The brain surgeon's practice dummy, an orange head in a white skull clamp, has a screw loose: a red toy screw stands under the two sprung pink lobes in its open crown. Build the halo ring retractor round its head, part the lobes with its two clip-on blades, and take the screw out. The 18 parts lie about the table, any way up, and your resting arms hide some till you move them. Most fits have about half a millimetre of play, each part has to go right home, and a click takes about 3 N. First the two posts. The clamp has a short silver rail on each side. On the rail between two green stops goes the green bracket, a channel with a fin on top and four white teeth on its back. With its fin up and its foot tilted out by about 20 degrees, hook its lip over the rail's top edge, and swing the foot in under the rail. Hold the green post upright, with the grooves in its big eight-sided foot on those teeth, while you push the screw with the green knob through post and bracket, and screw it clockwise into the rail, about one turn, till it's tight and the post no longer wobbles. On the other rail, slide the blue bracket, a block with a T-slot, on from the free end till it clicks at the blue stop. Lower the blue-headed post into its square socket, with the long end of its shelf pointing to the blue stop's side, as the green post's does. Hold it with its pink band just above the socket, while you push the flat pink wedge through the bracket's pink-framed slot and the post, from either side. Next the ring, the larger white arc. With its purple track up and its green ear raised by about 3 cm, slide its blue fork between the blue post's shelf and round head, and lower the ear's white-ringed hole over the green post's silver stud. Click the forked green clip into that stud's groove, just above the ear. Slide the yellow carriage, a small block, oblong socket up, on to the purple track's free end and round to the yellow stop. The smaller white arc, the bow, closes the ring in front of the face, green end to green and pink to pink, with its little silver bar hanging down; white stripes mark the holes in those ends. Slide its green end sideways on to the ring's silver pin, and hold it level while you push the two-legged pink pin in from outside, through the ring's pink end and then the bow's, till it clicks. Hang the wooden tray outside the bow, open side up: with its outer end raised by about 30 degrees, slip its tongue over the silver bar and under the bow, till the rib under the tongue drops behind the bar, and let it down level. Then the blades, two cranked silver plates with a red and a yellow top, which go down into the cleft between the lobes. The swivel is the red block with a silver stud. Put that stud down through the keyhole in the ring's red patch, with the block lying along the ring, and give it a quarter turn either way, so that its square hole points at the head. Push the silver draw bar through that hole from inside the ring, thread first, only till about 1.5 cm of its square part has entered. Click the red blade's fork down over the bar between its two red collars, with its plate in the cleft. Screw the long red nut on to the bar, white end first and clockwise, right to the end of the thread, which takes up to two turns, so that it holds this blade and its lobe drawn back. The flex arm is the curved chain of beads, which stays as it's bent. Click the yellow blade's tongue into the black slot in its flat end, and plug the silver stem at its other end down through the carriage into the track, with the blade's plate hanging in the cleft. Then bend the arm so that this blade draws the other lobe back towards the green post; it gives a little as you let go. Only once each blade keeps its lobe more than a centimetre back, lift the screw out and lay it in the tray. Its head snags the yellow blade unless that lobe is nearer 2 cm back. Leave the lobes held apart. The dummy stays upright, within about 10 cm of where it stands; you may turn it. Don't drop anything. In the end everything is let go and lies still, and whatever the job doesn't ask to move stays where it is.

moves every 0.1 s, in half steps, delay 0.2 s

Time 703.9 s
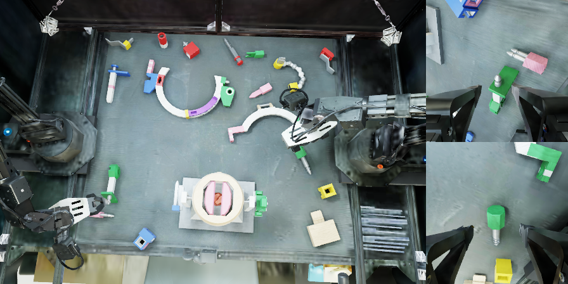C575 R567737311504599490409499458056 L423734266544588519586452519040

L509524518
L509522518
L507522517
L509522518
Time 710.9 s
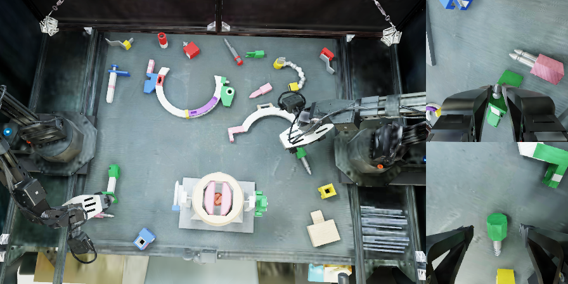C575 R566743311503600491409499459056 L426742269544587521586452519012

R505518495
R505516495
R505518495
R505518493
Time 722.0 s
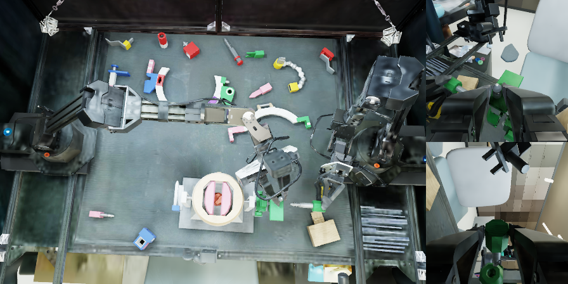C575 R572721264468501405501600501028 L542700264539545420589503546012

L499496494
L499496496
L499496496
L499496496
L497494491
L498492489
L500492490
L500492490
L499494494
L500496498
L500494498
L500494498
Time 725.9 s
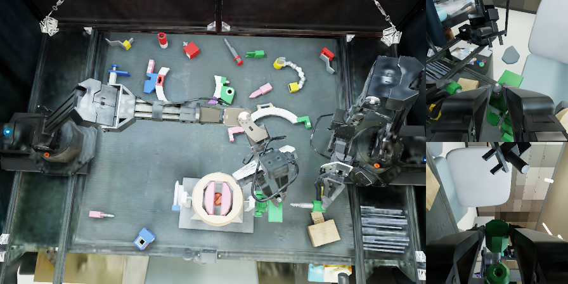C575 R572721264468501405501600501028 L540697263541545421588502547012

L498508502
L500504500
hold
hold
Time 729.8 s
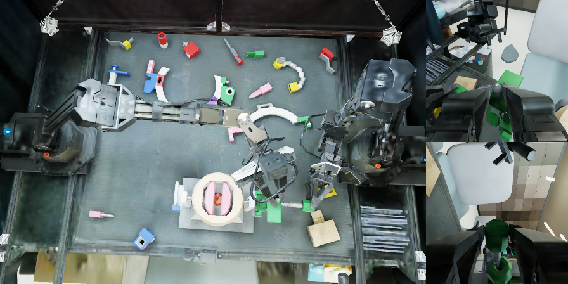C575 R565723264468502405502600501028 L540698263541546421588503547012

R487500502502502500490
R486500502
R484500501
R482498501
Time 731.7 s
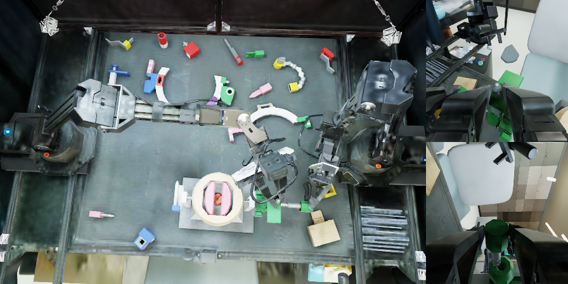C575 R564723264468502405503600502027 L540698263541545421588503547012

R508496501
R506498501
R506498501
R504498501
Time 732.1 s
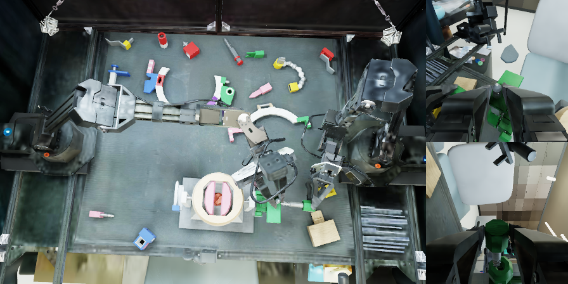C575 R566723264468502405503600502027 L539698263540545421588503547012

R504498501
R504498501
R504498501
R504498501
R504498501
R502498502
hold
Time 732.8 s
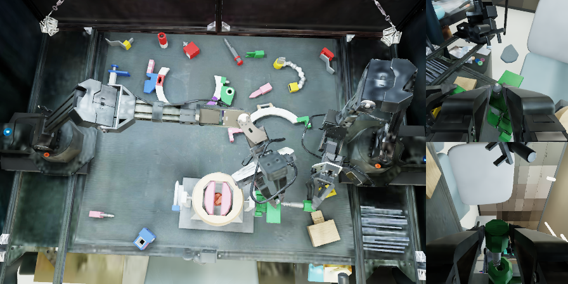C575 R566723264467502405503600502027 L539698263540545421589503546012

hold
hold
hold
hold
hold
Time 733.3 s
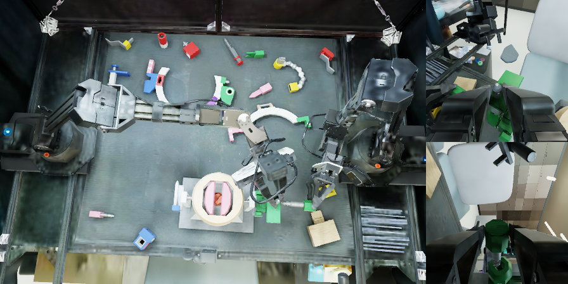C575 R566723264467502406503600502027 L539698263540545421589503546012

hold
R496498501
R491498505
R487498506
R481496507
R485498506
R487498504
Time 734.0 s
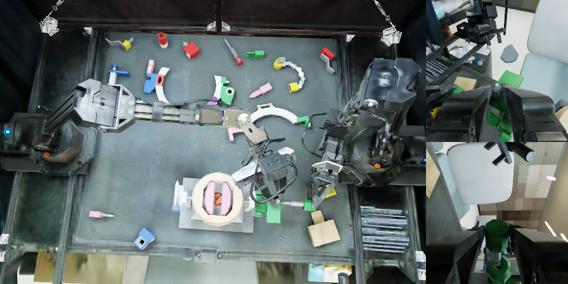C575 R565722265467502406503600501027 L539698263540545421589503546012

R491500503
R491500503
R491500503
R491500503
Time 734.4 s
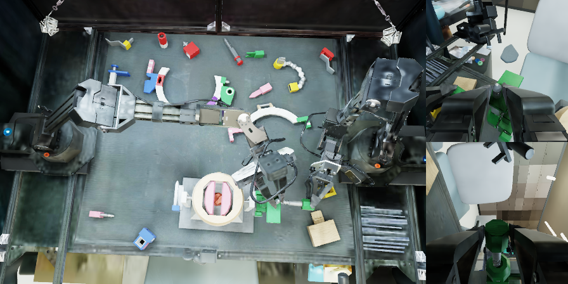C575 R565722265467502406503600501027 L539698263540545421589503546012

R491500503
R491500503
R491502503
R491502503
R491500503
R491500503
R491502503
R491502503
R491500503
R491502503
R491502503
R491500503
R491500503
R491502503
R491502503
R491500503
R491500503
R491502503
R491502503
R487500504
R483502503
R481502503
R479502503
R477500502
R476500500
R482500499
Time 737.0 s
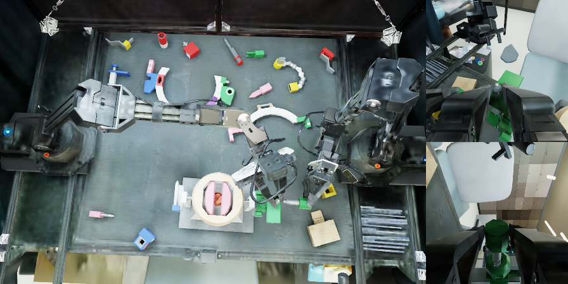C575 R563722266467502406503600501027 L539698263540546421589503546012

R478500500
R500500500500500500490
hold
hold
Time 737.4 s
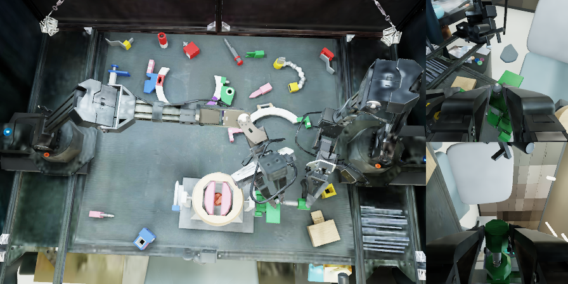C575 R562722265468502405504600501027 L539698263540546421589503546012

hold
R496500501
R502500500
R510500500
R512502500
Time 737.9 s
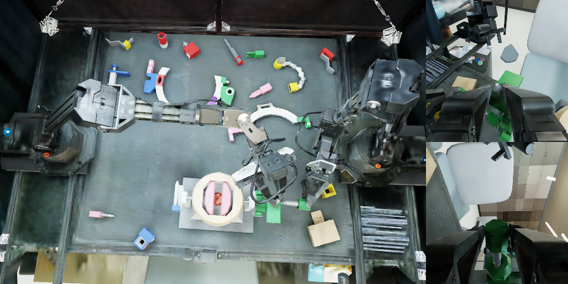C575 R562722265468502405504600501027 L539698263540546421588503547012

R516500501502502500490
R518502499
R516502499
R511502498
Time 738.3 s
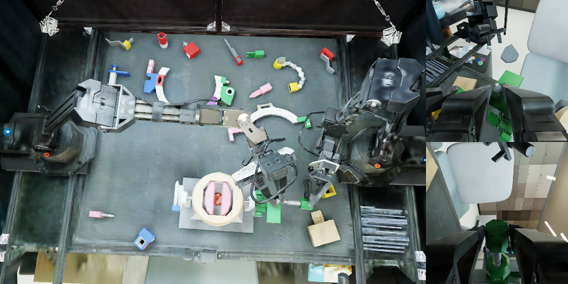C575 R564722265467503406503600502027 L539698263540546421588503547012

R508502499
R504502499
R504502499
hold
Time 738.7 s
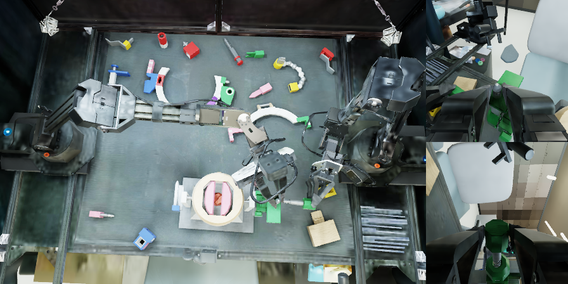C575 R565722265467503406503600502027 L539698263540546421588503547012

R502502498
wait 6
R498502498
R495504493500496500490
R491506492
R491506490500494500490
R489506494
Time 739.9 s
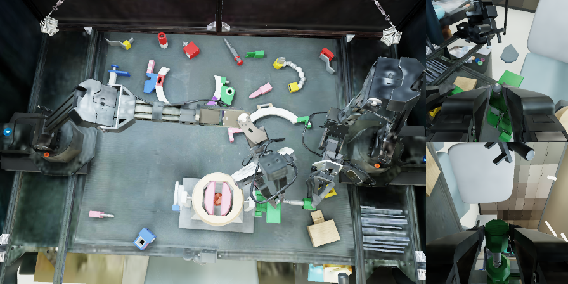C575 R566722265467503406503600502027 L539698263540546421589503546012

R489504496
R486502498
R488502498
R490502498
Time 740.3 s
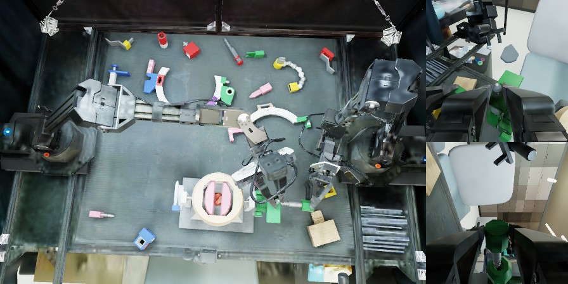C575 R564723264469503405503600502027 L539698263540546421589503546012

R494502499
R496502499
R494502499
R494502499
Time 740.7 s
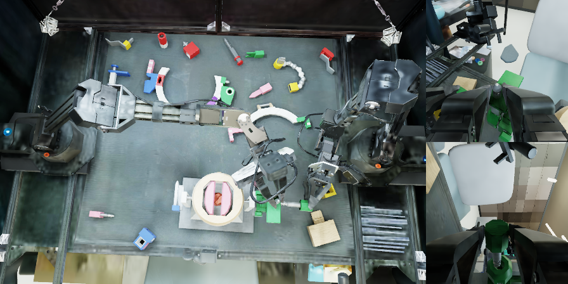C575 R564723264469503405503600502027 L539698263540546421589503546012

R494502499
R496502499
R496502499
hold
R496502497
R496502499
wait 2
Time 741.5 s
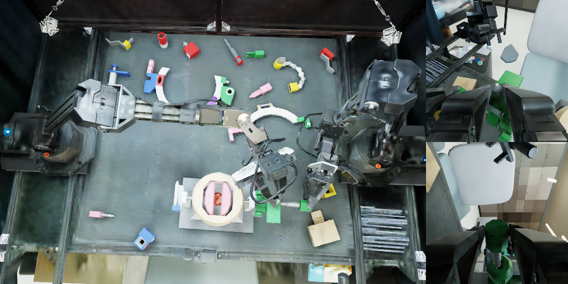C575 R563723264469503405503600502027 L539698263540546421589503546012

hold
R496500499
R494500499
R494500499
R494500499
R494500499
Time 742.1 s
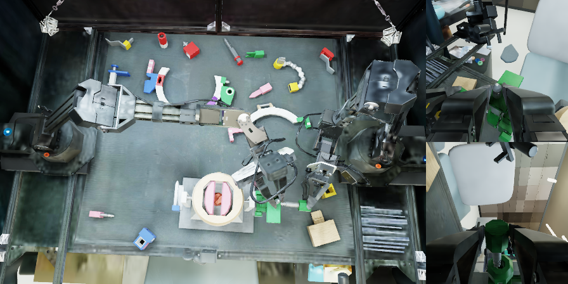C575 R563723264469503405503600502027 L539698263540546421589503546012

R494500501
R492500501
R490500500
R487500502
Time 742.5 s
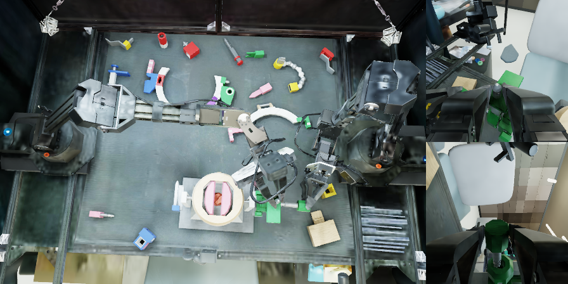C575 R562723264470503405503600502027 L539698263540546421589503546012

R485500504
R485500504
R483500505
R483500505
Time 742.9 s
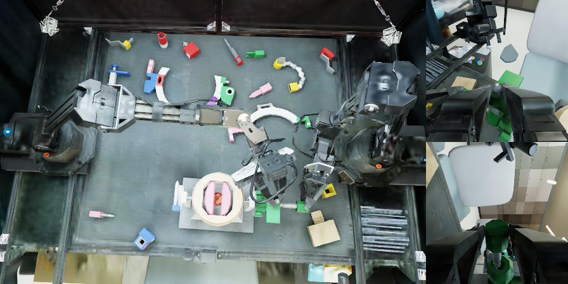C575 R561723264471503404503600502027 L539699263540546421589503546012

R483500503
R483500503
R500500500500500500490
R500500500
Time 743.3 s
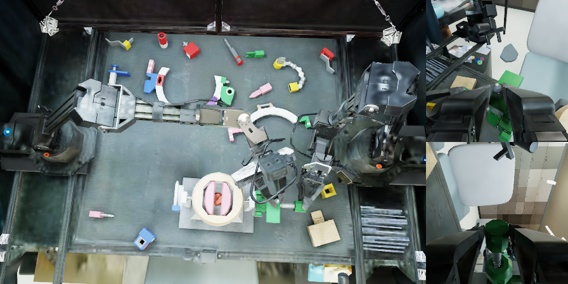C575 R560723264471503404503600502027 L539699263540546421589503546012

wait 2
R496498501500502498490
R491496503500506498490 L498498500
R486496502
R481498503
R483500505
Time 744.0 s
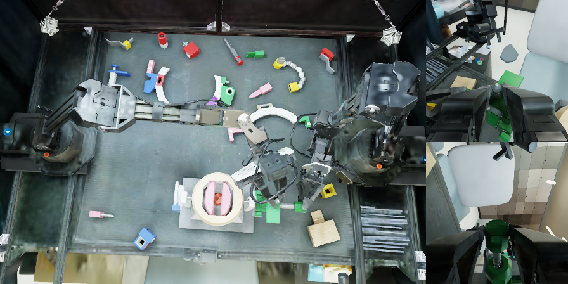C575 R559722263471503404503600502027 L539699263540546421589503546012

R500500500500500500490 L500500500
hold
hold
hold
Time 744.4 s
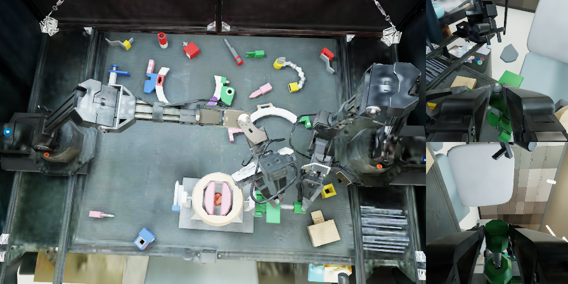C575 R560722263471503404504600502027 L539699263540546421588503547012

hold
R502500502
R504498503502504500490
R505498505
R505496509
R505496509
R503496507
R503496505
R502496502
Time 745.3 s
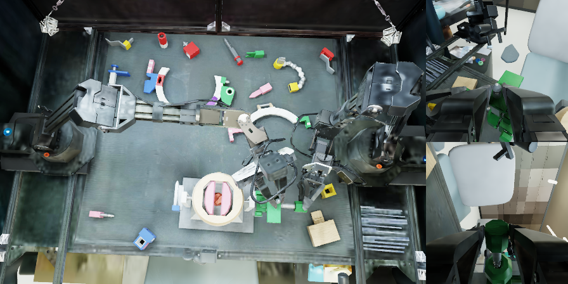C575 R560722263471504404504600503027 L540699263541545421588502547012

R502496502 L496502497
R502496502
R502496502
R504496503
R504494503
R504494503
R504496503
R504496501
R504496501
R504496501
R504496501
R504496501
R502496502
R502496500
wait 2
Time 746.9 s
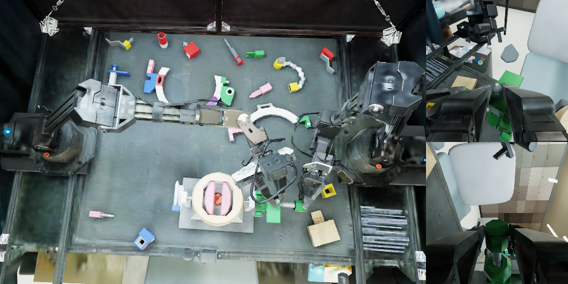C575 R560722264470504405504600503027 L540699263541546421588503547012

hold
R498498500
R496498501
R494498501
R491498503
R489498502
R487498502
R483498503
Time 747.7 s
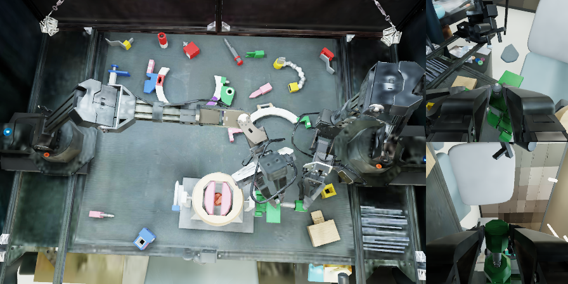C575 R560722264470504405505600502027 L539699263540546421588503547012

R481498503
R477500504
R477500504
R475500504
